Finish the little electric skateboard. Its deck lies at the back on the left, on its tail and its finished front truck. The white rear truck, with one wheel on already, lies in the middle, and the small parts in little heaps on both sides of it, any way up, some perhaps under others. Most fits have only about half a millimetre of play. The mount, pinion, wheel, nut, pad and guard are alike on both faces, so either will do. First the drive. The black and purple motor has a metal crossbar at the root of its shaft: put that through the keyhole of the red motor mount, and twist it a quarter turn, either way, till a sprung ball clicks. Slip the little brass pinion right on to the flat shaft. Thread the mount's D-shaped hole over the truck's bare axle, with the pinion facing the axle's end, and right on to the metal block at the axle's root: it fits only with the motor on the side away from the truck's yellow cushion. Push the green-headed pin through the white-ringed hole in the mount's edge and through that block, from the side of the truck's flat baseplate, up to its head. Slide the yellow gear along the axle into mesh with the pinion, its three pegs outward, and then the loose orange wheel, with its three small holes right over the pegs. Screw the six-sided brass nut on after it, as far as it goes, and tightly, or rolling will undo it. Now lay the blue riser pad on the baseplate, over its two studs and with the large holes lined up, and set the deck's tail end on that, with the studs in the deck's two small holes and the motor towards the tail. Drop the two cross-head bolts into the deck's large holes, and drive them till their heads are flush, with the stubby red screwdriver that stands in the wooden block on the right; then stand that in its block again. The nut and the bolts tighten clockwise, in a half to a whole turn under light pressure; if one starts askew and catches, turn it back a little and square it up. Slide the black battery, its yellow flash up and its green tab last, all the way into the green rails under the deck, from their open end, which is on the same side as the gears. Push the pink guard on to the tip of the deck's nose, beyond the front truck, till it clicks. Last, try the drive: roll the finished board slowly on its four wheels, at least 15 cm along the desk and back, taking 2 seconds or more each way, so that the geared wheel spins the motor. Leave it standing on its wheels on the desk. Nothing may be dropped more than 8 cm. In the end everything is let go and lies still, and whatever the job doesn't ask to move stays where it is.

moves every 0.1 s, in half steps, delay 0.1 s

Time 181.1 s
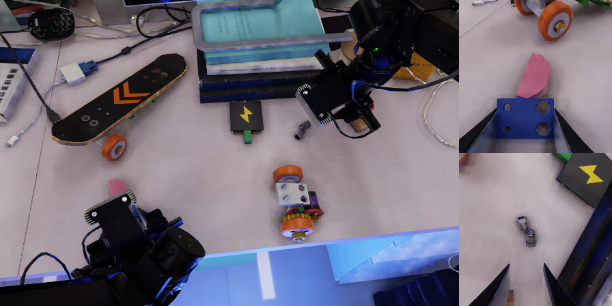C561 R546639350467594509448474581031 L455651303457550575587501549054

hold
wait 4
R494516503504500496500 L506472501498502500490
R485534506509498493500 L510442501
R485536508509498491500 L504432502
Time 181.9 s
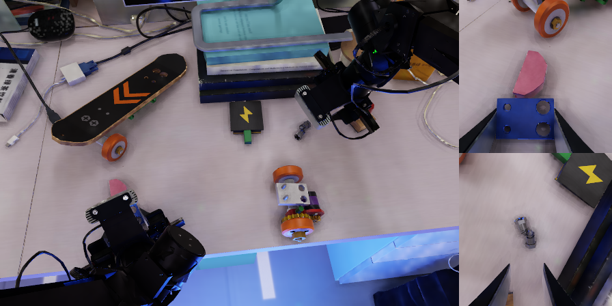C561 R545642350468594510447474581031 L458648302461554575589500546054

R489530511507500493500 L510432505501498508490
R495532510505500494500 L524432504497500510490
R495538508 L531428507497502508490
R496534504 L532430505497502510490
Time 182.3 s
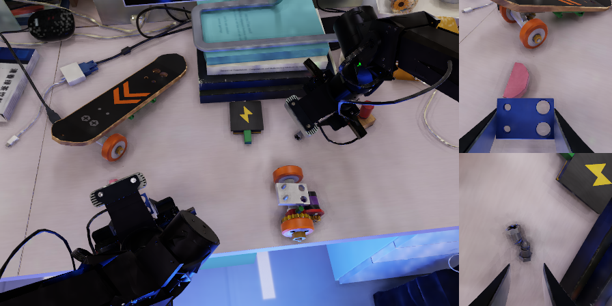C561 R542647352470594513446472579031 L464638303464558573590501543054

R500526504 L535430508497502508490
R502522502 L535432508497502508490
R502516502 L541446508495504508490
R504512500 L549456511493506509490
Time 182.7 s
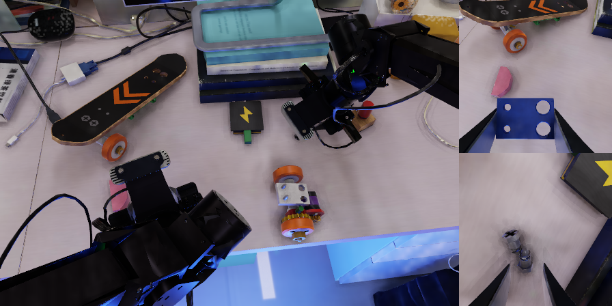C561 R542649352470594513446472579031 L475628303468564570592504539054

R504510500 L553462512493506507490
R502510500498500498469 L555472512493506507490
R504508500498500498469 L559480512493508507490
R504508500498500498483 L559486514493508507490
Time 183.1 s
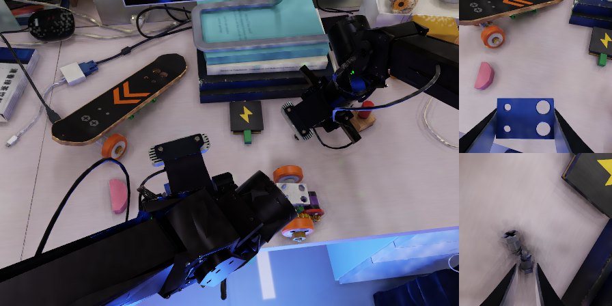C561 R542649352470594513446472579015 L488625304472571565594507532054

R504508500498500498486 L561484516493508505490
R504508498500500498486 L563484517493508505490
R504506498500500498486 L561486516493508505490
R504506498 L561490516493510505490
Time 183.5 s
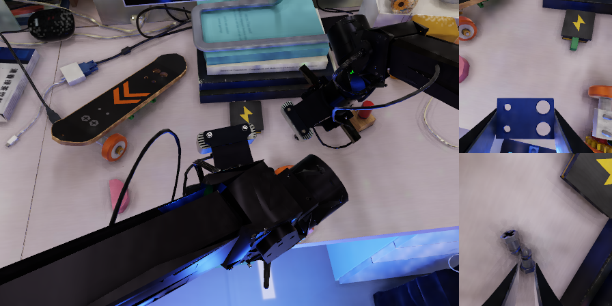C561 R542649352470594514446471579015 L503625305478578558596509525054

R504506498 L561492516493510505490
R502506498 L561494516495510508490
R502506498 L559498516495510508490
R502506498 L550500517495510508490
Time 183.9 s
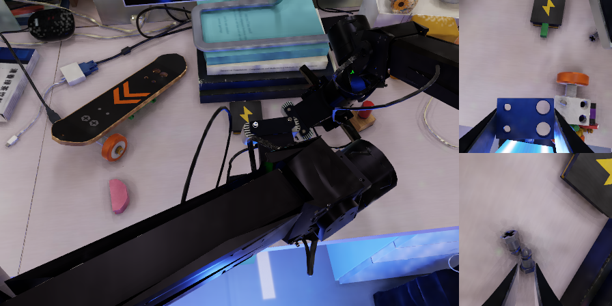C561 R542649352470594513446471579015 L517627306482584552598509518054

R502506498 L541500516497510506490
R502506498 L530498517499508506490
R502506498 L514492516503504506490
R502504498 L505498515507504509490
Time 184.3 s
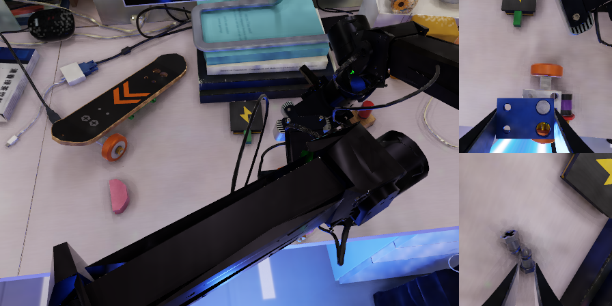C561 R542649352470594513446471579015 L525629306485587546599510513054

R502506498 L500502516507504507490
R502506498 L502506516507504507490
R502506498 L504502519510502505490
R502506498 L502500520510502505490
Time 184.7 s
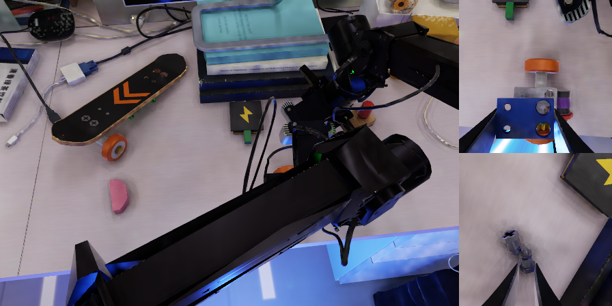C561 R542649352470594514446471579015 L527633306485588544599511511054

R502504498 L502498520510502503490
R502506498 L502498520510502503490
R502506498 L502498520510502505490
R502504498 L498494520512500505490
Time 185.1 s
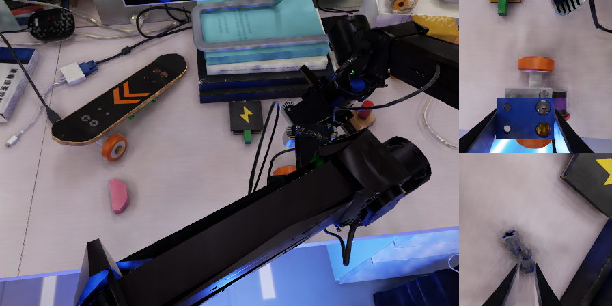C561 R542649352470594514446471579015 L529635306486589544599511510054

R502506498 L494490517512500505490
R502506498 L492488517512500505490
R502506498 L492488517512500505490
R502506498 L492488515510500505490
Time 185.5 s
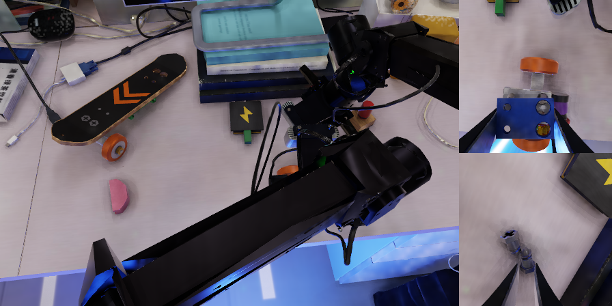C561 R542649352470594514446471579015 L529635307486589544599511510054

R502506498 L492488517510500505490
R502506498 L492488515510500505490
R502506498 L493492511508500505490
R502506498 L495494508
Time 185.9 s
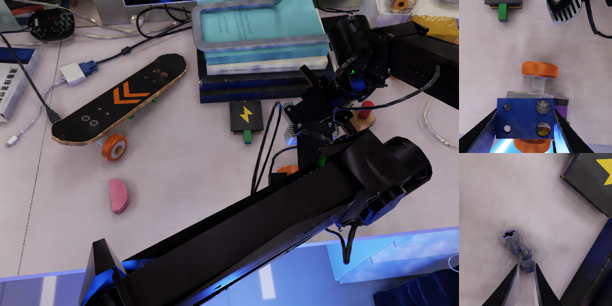C561 R542649352470594514446471579015 L528634308484587547599512510054

R502506498 L498496504
R502504498
R502506498
R502506498
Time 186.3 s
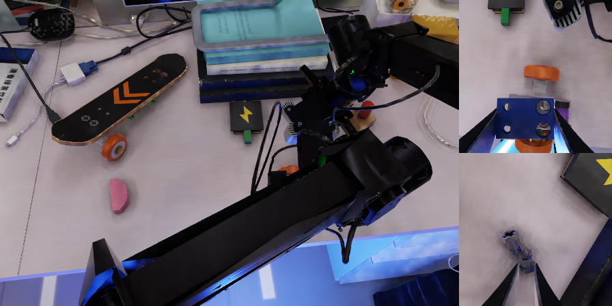C561 R542649352470594514446471579015 L528634308484586548599513511054

R513482491499504492490
R524460482497508486490
R546464465495516475490
R551468459497518474490
R555480457499520470490
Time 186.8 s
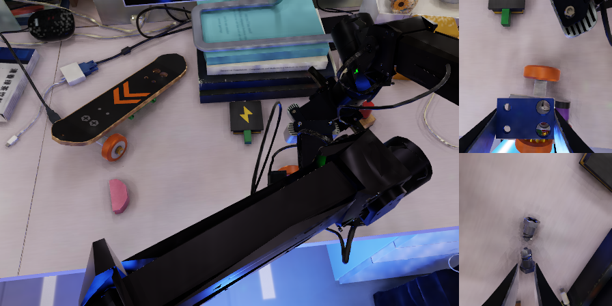C561 R550646347485598512449482584015 L528634308484586548599513511054

R555486455497520470490
R533484475499550486490
R511484493502578502490
R496486502503594512490
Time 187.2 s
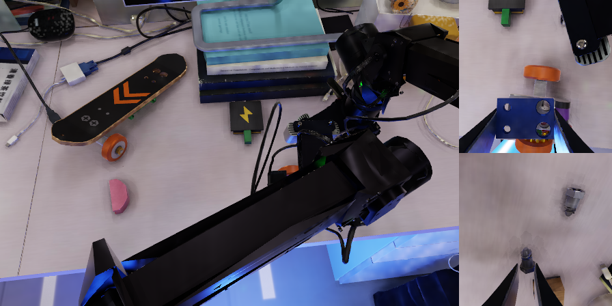C561 R557646341501599511472490596015 L528634308484586548599513511054

R494486501503598514490
R494486501503600514490
R494488503505600515490
R494488503505600515490
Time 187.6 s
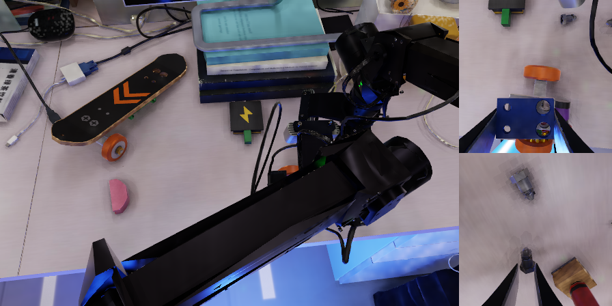C561 R557646340502599511533489594014 L528634308484586548599513511054

R494488503504600517490
R516488486504572498490
R539486470502544482490
R535484477502522482490
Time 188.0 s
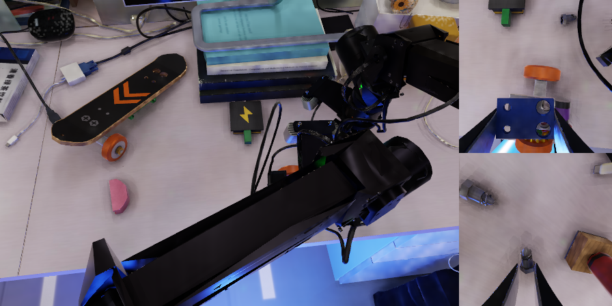C561 R560646337509599509571487569014 L528634308484586548599513511054

R530484479502516484490
R531486477502514484490
R533484475500512482490
R520484484501508488490
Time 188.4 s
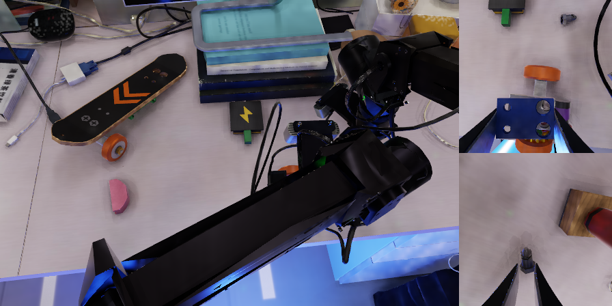C561 R567646332521598507575480563014 L528634308484586548599513511054

R511494491503506492490
R507502495504504496490
R506506497504504496490
R504502500504504496490
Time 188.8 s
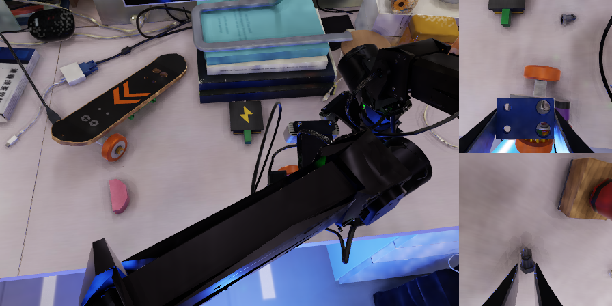C561 R569648329526597505576477561014 L528634308484586548599513511054

R504500502504502496490
R504504500
R504506500504502498490
R504502502
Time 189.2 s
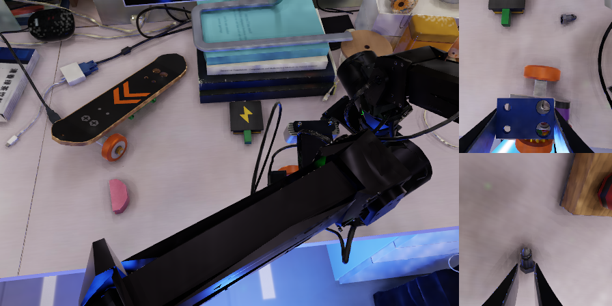C561 R570649329528596506575475561014 L528634308484586548599513511054

hold
hold
hold
hold
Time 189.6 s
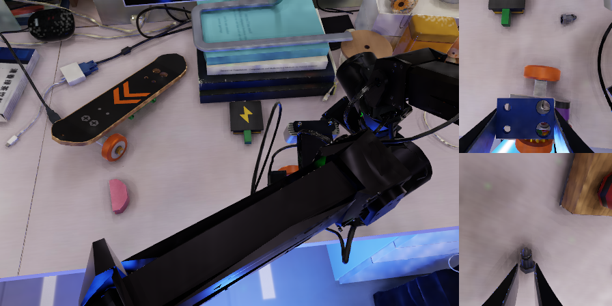C561 R570649329528596506575474560014 L528634308484586548599513511054

L508502501502514496490
L512506499505526494490
L518500502505522492490
L518498502503512494490
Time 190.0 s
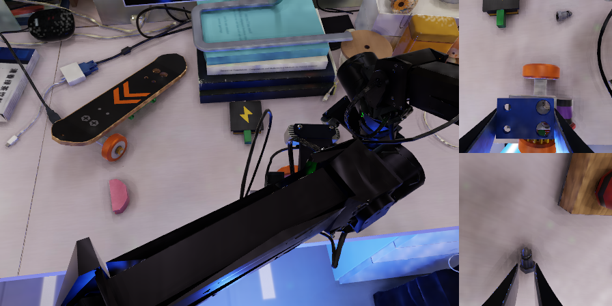C561 R570649329528596507576474560014 L528634309490585551599512501054

L510502499
L505504494
L505504494
L504502496
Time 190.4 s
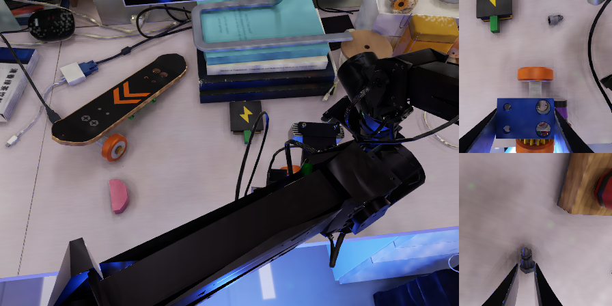C561 R570649329528596507576474560014 L529635309490585551599511499054

L504500496
hold
hold
hold
